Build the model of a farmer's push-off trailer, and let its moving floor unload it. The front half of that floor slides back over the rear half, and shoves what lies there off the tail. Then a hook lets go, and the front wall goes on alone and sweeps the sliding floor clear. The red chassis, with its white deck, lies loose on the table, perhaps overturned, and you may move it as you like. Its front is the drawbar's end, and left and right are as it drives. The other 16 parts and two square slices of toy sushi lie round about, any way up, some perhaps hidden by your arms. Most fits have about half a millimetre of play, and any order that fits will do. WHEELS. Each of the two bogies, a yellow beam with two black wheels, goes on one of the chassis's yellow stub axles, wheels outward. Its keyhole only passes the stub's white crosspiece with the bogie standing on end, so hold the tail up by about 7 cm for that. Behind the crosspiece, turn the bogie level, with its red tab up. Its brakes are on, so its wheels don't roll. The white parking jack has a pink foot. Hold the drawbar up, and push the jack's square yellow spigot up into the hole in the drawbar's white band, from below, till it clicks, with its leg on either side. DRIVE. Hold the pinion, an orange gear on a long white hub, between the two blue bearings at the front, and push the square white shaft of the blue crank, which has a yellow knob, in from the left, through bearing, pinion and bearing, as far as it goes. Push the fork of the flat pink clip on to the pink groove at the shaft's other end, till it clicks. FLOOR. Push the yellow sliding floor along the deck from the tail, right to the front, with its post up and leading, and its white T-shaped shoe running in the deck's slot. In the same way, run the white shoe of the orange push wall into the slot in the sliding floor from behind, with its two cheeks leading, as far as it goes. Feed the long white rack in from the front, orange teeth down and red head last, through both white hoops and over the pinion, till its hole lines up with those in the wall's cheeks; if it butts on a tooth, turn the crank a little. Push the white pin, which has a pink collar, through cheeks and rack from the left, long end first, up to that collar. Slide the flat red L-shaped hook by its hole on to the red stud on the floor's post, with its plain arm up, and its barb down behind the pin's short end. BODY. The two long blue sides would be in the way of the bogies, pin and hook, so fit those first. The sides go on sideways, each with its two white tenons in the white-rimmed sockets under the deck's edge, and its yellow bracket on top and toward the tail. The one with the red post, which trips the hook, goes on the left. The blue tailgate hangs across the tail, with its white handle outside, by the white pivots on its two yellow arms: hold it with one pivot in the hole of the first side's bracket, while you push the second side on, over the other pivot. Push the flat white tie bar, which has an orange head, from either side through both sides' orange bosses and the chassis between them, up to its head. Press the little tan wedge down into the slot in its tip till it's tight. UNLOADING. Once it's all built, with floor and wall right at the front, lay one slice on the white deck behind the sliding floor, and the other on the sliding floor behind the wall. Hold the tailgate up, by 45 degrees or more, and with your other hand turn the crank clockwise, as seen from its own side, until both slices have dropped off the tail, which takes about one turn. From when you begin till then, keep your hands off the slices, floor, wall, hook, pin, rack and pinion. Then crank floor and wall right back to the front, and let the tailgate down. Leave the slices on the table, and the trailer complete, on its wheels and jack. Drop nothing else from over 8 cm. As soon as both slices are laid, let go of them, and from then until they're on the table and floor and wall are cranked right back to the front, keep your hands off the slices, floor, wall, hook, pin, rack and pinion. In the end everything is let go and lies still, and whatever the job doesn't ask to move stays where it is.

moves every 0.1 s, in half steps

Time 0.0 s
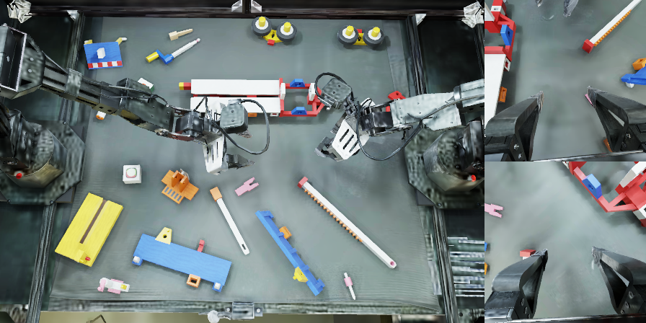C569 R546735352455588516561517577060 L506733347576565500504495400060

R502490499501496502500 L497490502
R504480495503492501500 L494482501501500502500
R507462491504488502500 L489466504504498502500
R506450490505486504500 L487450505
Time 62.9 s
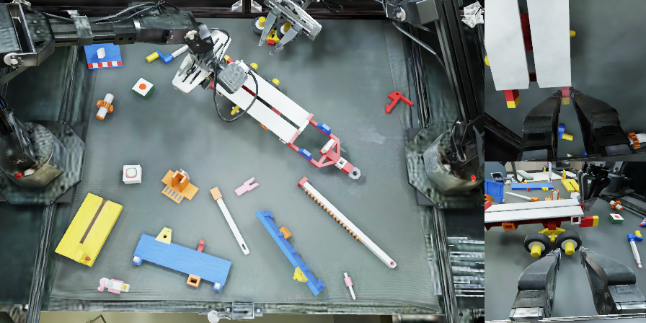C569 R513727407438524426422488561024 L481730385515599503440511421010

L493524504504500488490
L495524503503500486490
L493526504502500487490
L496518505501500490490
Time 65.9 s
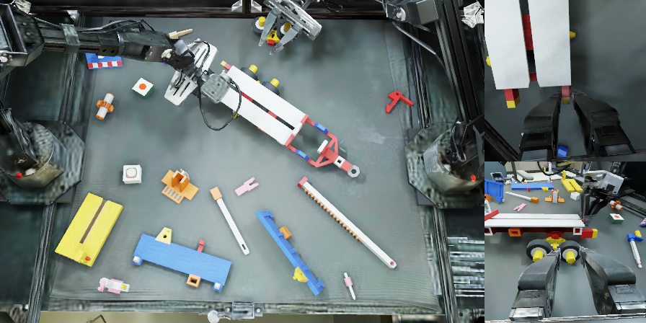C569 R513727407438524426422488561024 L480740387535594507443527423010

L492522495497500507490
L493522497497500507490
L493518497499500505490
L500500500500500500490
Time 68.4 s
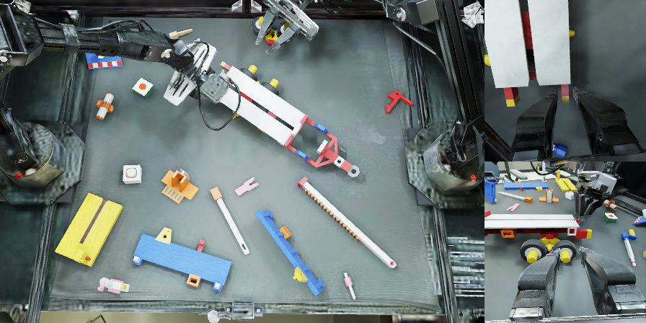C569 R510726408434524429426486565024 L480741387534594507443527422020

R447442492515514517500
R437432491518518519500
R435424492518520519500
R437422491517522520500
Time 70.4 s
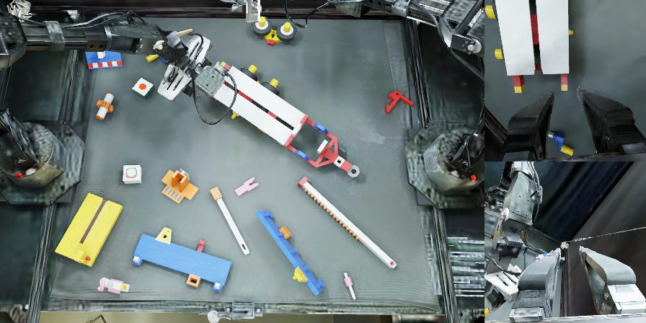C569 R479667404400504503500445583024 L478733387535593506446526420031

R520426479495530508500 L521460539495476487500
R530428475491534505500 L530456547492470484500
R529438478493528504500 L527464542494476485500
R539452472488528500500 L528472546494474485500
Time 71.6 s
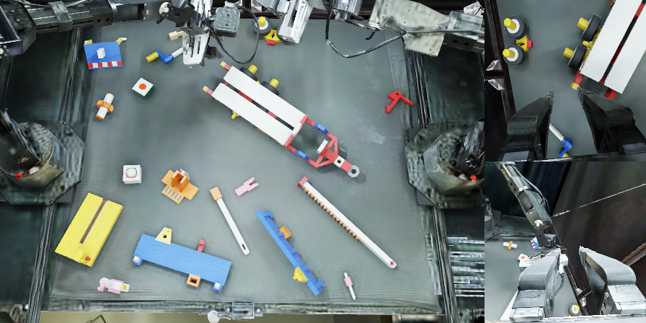C569 R503653389412520543533462586024 L489722405551585515491522403031

R562534447472506484500 L529490548492474486500
R559538446477504481500 L529492548494474485500
R559540446479502480500 L528494546494474485500
R539532460485500483500 L522494536496482489500
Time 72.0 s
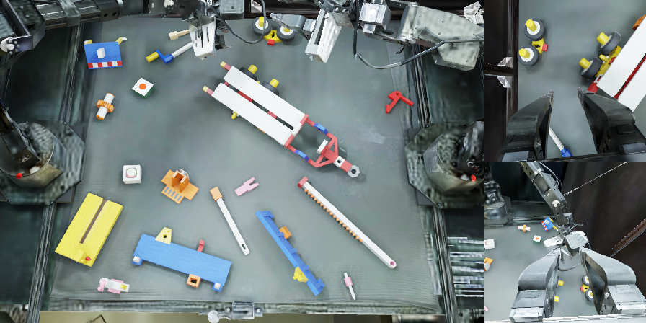C569 R514658380416534542533472590024 L493721411555582519507518402031

R536534460487498482500 L521494539496482489500
R543542456486496480500 L523498542496478489500
R550544447483496480500 L526496547495474487500
R534536459488496484500 L520498537497482490500
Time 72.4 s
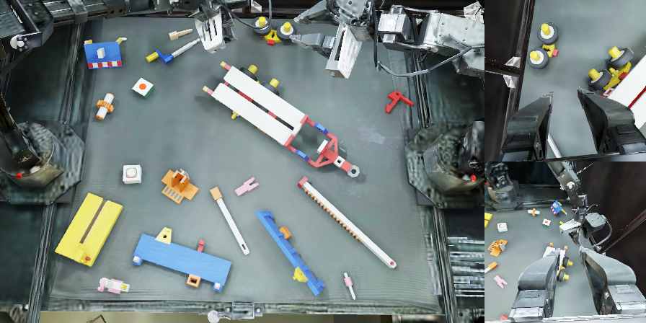C569 R522663373419546537530478593024 L496721416557579522520513403031

R535536461488494484500 L520498537497482490500
R542540457487492482500 L522500541496480489500
R550546447487492478500 L524500548496476486500
R534538459490492483500 L517500541498482489500
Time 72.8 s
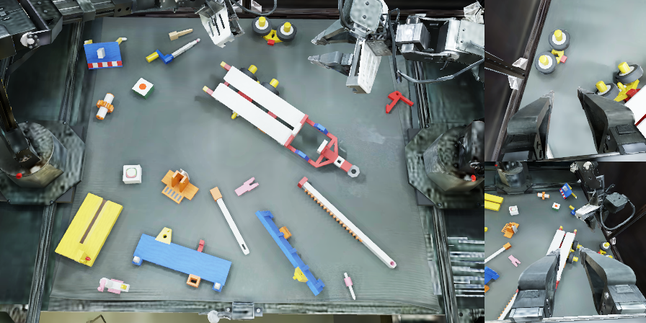C569 R530668365423556530525483595024 L499722420558577526532508405031

R535538458490490483500 L517502541498482489500
R541542455489490481500 L520504542496480489500
R548546448487488478500 L524506548495476487500
R535536461491490482500 L518502538498482489500
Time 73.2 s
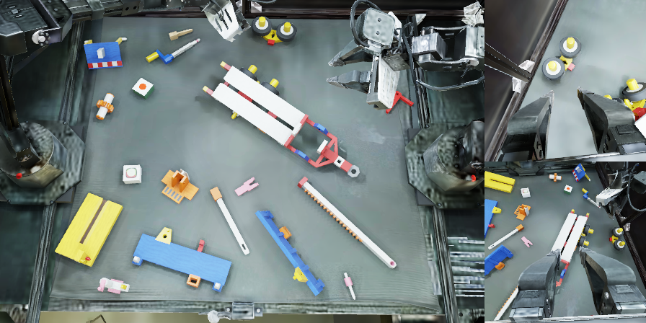C569 R538673357427565522519489597024 L502723425559575530543502410031

R536536460491488482500 L520510537499486491500
R542540454490486480500 L523518538499486491500
R546542452490486480500 L521522539499486491500
R540538458491486482500 L518520531500490493500
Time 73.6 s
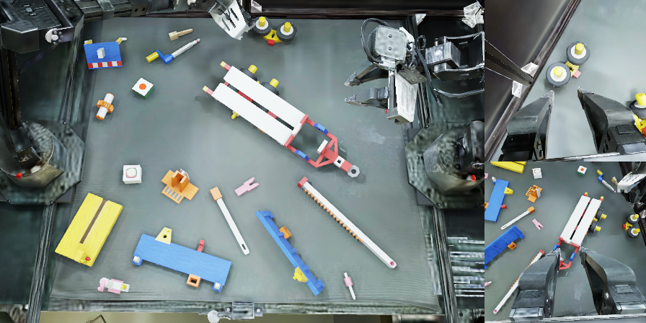C569 R546678350432572513512494599024 L505728429560573533550499413031

R533534466494488482500 L514516527502494496500
R528528472496490486500 L512514521
R521526476497490488500 L511508519
R511522484498492489500 L511504514
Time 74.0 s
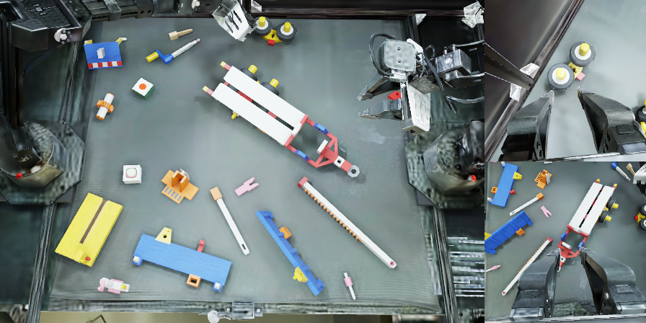C569 R552681345435576506507498600024 L506731431560573534551499414031

R509520488498494489500 L507498512
R507520489499494491500 L505496513
R507518489499494491500 L505494513
R506516490500494493500 L504492514
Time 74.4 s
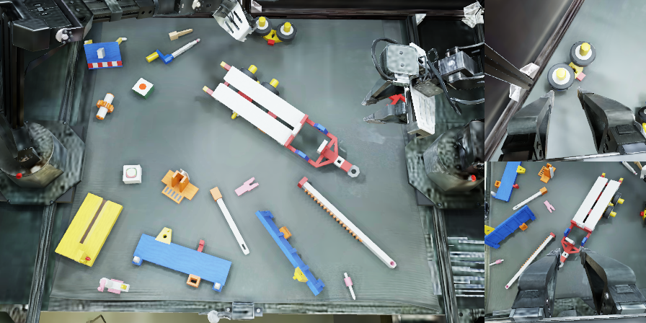C569 R554682343437578504506500600024 L506731431560573535551499414031

R507518489499494491500 L504492511
R507518489499494491500 L503496510
R502516492500494493500 L501498509
R500514496501496495500 L500500504
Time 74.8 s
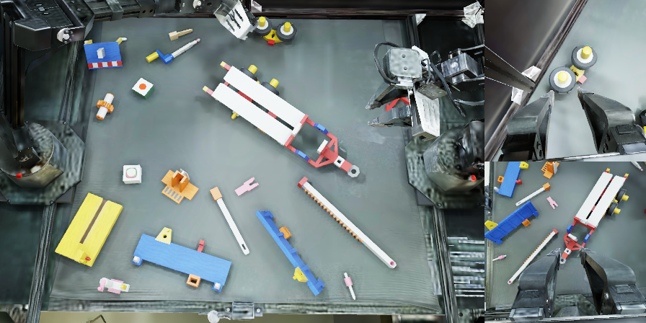C569 R555683342438579502504501600024 L507731432560572535552499414031

R498514497501496495500 L498498504
R497512499501496495500
R496514500503498493500
R494512501501498495500
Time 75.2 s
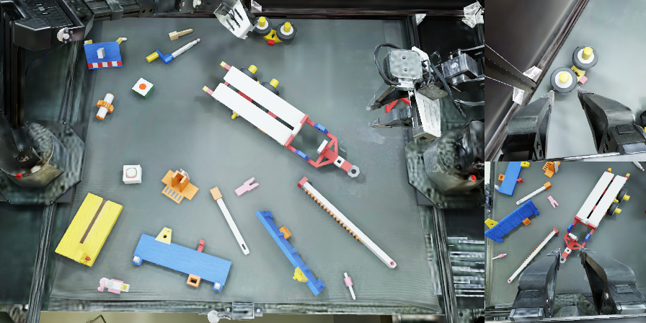C569 R556683342439579501503501600024 L507731433560572536552499414031

R496510500
R496506500
R497504502
hold
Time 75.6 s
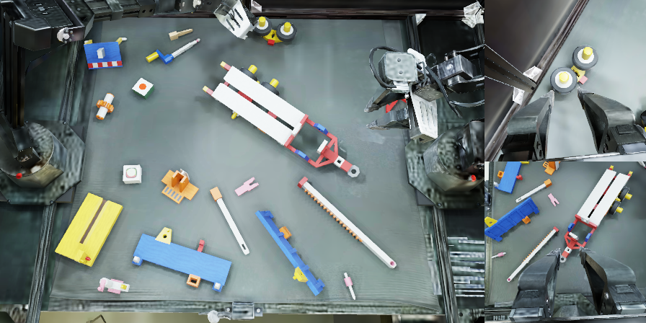C569 R555684341440580501502501600024 L507731433560572536552499414031

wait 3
L505502501
L508506505
L509508507
L512508509
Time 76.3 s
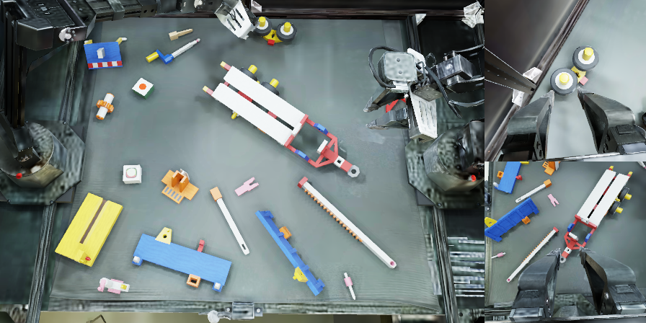C569 R555684341440580501502500600024 L508732433560572536552499414031

L514510508
L513508506
L513510506502500499500
L515510505
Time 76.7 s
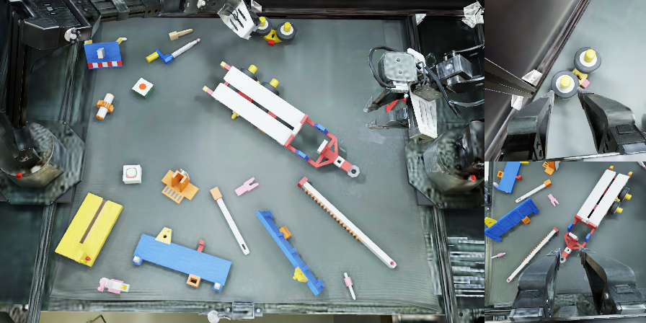C569 R555684341440580501502500600024 L509733434560571536551500414031

L515510505
L515508505
L516510504
L515506505
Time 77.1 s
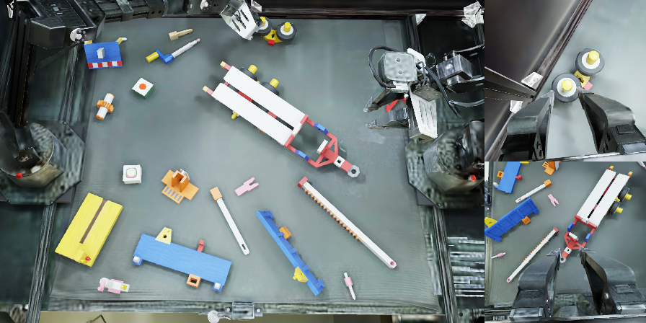C569 R555684341440580501502500600024 L510735436560571536551500414031

L515510502
L516510504
L515508502
L512502500
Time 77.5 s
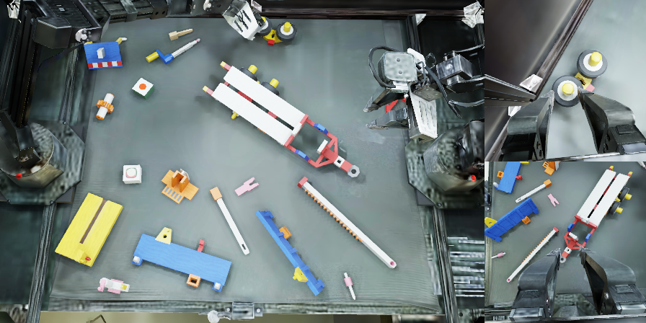C569 R555684341440580501502500600024 L511737437560571536551500414031

L511500498
L509502495
L508500498
L509500495
L505500497
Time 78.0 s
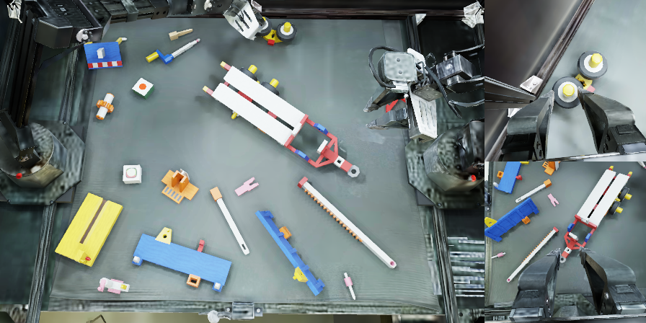C569 R555684341440580501502500600024 L512737437560571536552500414031

L505498497
L504500495
hold
hold
